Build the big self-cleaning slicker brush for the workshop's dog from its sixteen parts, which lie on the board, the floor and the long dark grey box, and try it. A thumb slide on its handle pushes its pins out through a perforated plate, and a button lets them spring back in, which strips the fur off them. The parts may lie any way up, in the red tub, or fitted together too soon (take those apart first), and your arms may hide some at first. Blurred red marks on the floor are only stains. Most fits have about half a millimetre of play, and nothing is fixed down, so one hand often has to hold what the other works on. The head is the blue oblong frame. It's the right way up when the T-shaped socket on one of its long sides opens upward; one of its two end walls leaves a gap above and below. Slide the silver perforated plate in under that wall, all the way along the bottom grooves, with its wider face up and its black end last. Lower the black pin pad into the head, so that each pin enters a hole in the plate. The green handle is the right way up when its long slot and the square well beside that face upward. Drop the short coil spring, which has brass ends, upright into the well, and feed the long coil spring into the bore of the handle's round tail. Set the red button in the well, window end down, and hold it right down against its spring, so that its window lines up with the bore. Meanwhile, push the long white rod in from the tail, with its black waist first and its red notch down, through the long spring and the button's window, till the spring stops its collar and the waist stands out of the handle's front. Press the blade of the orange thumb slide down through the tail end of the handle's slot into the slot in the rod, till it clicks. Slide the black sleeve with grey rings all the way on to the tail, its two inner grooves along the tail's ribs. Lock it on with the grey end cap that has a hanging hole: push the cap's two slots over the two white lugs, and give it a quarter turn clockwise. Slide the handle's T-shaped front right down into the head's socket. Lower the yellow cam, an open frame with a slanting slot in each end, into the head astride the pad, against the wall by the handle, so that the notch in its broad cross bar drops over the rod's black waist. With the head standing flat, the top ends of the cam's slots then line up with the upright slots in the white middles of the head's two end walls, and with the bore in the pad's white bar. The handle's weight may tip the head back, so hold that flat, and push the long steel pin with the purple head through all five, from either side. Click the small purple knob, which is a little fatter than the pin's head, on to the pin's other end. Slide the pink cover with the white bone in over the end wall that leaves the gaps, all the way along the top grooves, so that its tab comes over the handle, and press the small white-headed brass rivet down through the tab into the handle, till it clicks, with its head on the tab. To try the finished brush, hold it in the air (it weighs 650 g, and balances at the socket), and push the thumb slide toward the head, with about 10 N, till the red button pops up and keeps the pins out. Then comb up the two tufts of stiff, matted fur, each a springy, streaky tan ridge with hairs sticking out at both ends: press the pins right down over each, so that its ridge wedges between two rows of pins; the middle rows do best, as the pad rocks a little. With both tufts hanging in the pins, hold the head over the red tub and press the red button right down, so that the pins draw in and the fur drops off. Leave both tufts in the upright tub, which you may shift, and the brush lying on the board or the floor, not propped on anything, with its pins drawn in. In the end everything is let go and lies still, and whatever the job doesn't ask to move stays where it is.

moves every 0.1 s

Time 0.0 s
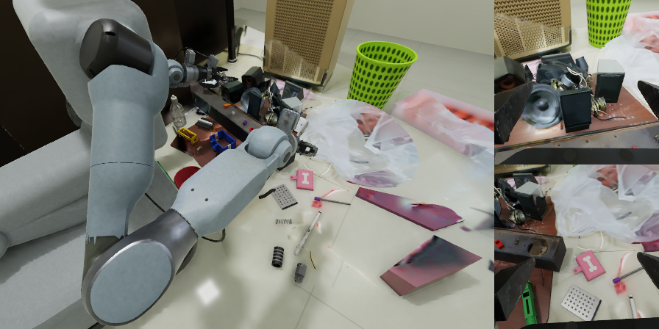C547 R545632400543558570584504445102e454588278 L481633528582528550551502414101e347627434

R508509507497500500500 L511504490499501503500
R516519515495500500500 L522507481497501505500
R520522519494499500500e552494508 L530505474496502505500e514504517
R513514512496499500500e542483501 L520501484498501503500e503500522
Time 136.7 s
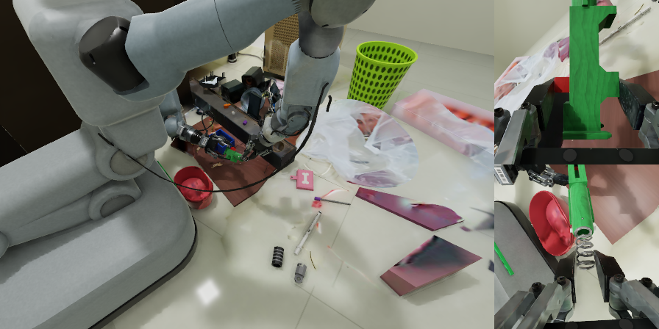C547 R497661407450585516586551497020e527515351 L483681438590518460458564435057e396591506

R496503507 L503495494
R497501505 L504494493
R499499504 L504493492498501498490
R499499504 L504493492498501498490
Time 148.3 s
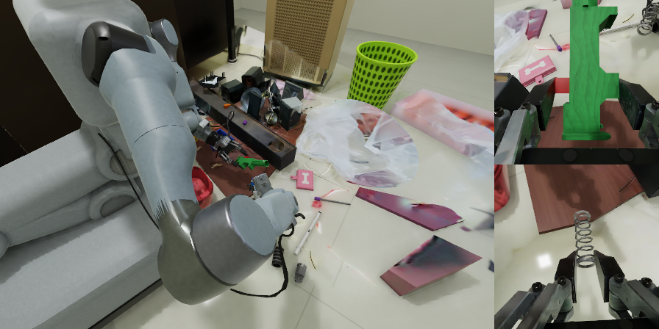C547 R510688385487578562591484539019e487568280 L500684427581538455444526421057e407586505

R514472510496491493490
R515471508495490492490 L501498498
R514472510496491493490 L501499498
R514473509496492493490
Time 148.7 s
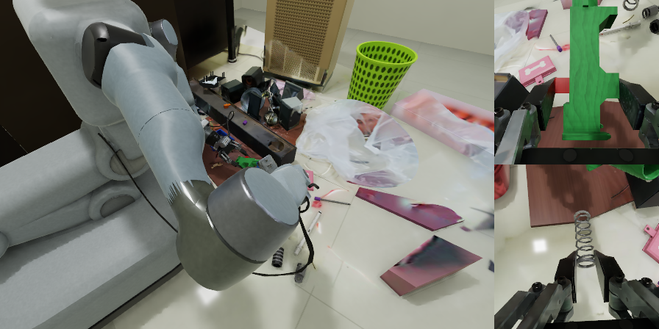C547 R515676389488583554582478553019e493559282 L500684427581538456444526421057e406587505

R516470509495490493490
R515473509496491493490e506491503
R516472510497492493490
R515471508495491493490
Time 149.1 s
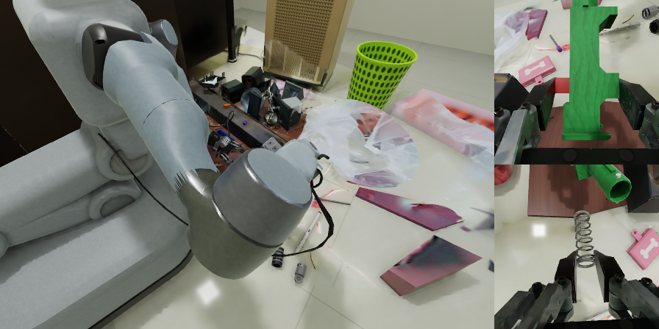C547 R520666391489588546572476565019e496555283 L500684427581538455444526421057e407587505

R517473509496492493490
R514475510497493494490
R512479508497493494490
R510480510498494495490
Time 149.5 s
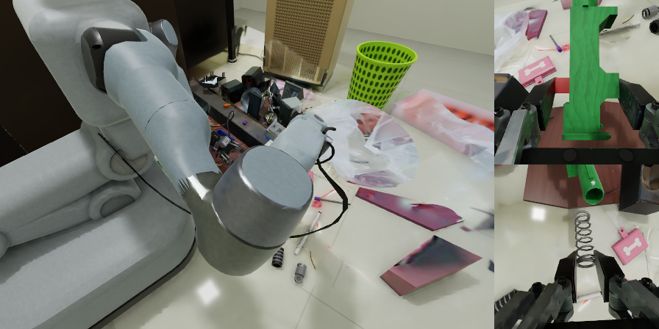C547 R526657394492592539562474574019e497556284 L500684427581538455444526421057e407587505

R508484508499496496490
R506487507499497497490
R503492503
R500497507500499499490
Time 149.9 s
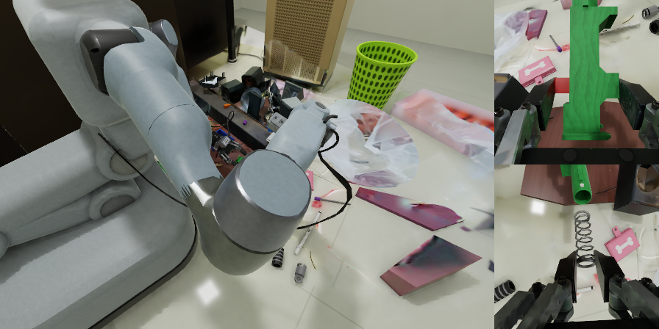C547 R528653395494593537559474577019e497560285 L500684427581538455444526421057e406587505

R497501507 Le495501501
R495501509500498499490 Le495502501
R496500508 L500500502
R495500509
